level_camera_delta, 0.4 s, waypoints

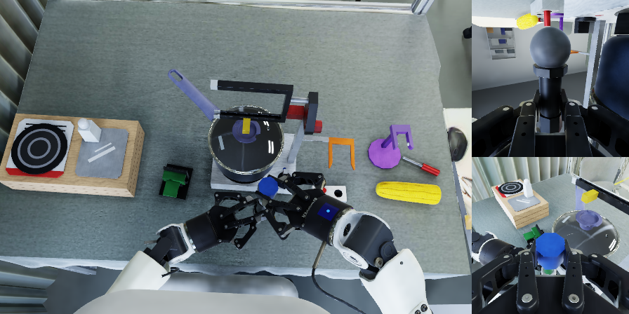R 60 727 213, -69 49 54, 62 0 78, 37. L 57 842 207, 91 -7 40, -40 0 92, 26. Camera 988, 0 93 36, 100 0 0

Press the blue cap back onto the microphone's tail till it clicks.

R498518500500500500463 L500500500500500500474
